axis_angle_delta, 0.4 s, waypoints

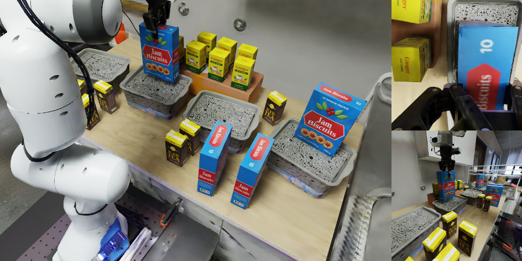R 569 186 297, 0 0 -100, -100 -9 0, 46. Camera -161 -398 790, 59 34 -73, 52 -85 2

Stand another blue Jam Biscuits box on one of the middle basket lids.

position: 0.3 0.1 -1.7; rotation: -0.01 -1.00 0.00 0.8; gripper: 0.6
